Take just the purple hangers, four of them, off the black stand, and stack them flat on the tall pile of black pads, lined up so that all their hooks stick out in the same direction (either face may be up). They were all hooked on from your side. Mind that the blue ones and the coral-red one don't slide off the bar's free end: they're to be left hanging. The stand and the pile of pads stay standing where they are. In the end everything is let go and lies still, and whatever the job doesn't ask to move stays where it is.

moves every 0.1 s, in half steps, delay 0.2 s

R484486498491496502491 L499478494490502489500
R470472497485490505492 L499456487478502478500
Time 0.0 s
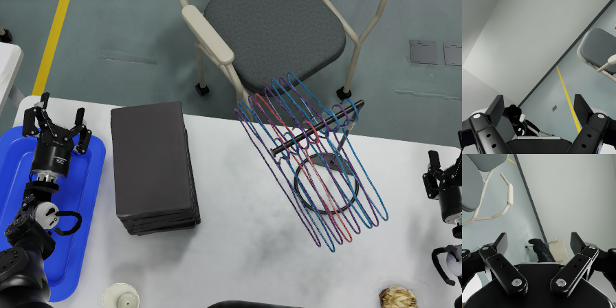C570 R613754355502512599535407511088e604717237 L411760381511497599439421504088e410721273

R459456492481486504494 L491438477473504475500e386432436
R453456489477486503500 L489436475473504475500e408428447
R445454487477486503500 L501446469474504478500
R446456485479488503500 L512456468474504478500
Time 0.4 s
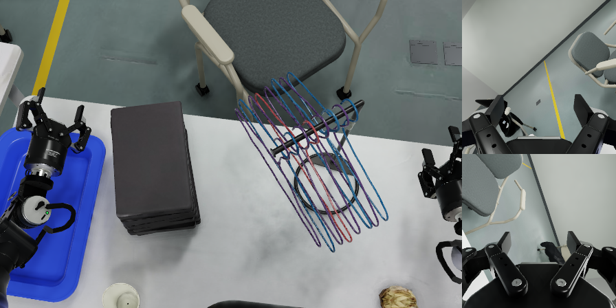C570 R606750354494525597537411525080e608714234 L412752379512509599427433515088e398714266

R444456485479488501500 L528468461476506480500
R442456486479486501500 L536478459479504483500
R439456488482486500500 L543490457483502486500
R441458488482488498500 L545496457485502486500
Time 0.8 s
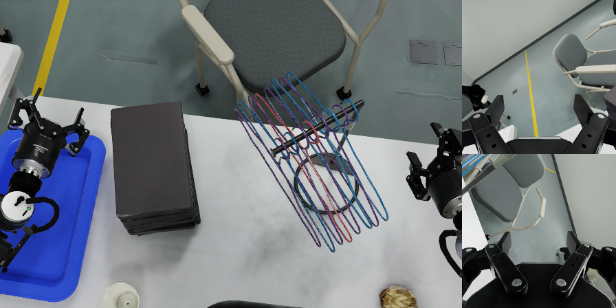C570 R594742351485541590536418544079e614708233 L416744373518524595418450528088e388703260

R437460487480486497500 L549500458487502487500
R435462489482486498500 L548502460486502489500
R435464489484486496500 L548502460486502489500
R433468488485484494500e510446544 L548500462489502487500
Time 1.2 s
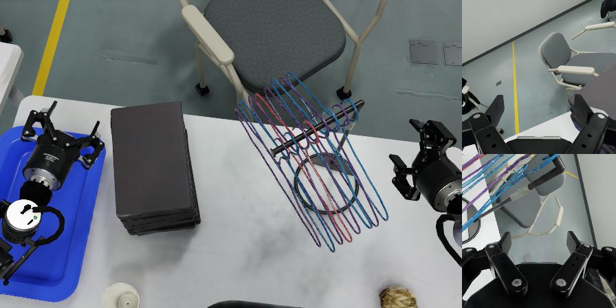C570 R580734348477556580530426560079e616701239 L427744364522534592413464534088e385698256

R433468488485484492500e507440549 L550502460489502487500
R440466492489486487500 L550502460486502489500
R432472490488484489500 L550500460486502489500
R427476489490482489500 L550500460489502487500
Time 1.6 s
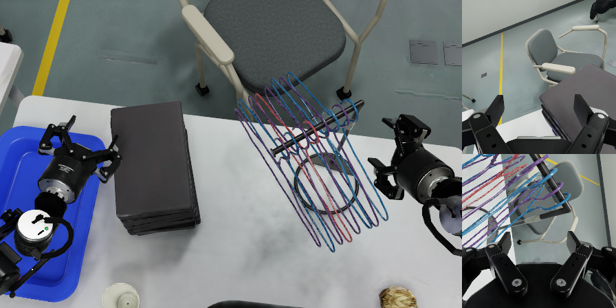C570 R567730345472566570520433571079e617693248 L437744356526540588411475538088e384697255

R429478489491480486500 L550502460489502487500
R430478490492480482500 L550502460487502487500
R433476495494480480500 L552504461487502487500
R432478494496478481500 L552506461487502487500
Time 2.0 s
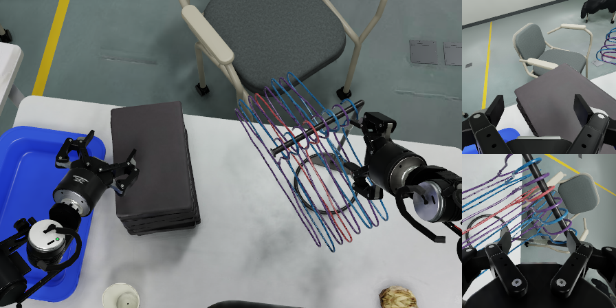C570 R554727342470573561506438578079e614684257 L445744349530544585410485540088e384698254

R438482494499478477500 L552516461489502487500
R442484495500478475500 L550524462490502489500
R445486491502480476500 L537538472492502492500
R447486490504482476500 L527542482495502495500e518546484
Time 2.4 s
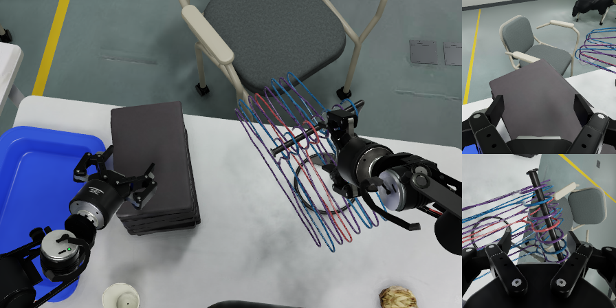C570 R540725339474581553483442580079e605668267 L456747341535549580409497542088e386702253

R467492492501490486500e461450518 L512530493e514536483
R473492492503492486500 L508526492
R477494493506494485500 L505522497
R469496484504494484500 L505522497
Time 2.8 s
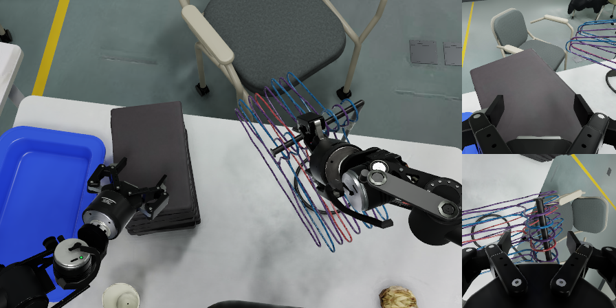C570 R533724337479583552471444577079e597659272 L459753339537549579410500543088e388708252

R482498490502496490500e470466505 L502512499
R486498490504496493500e473462502 L502510499
R489496493504498493500 L502510499e508518485
R486498490504498493500 L502510499e508520483
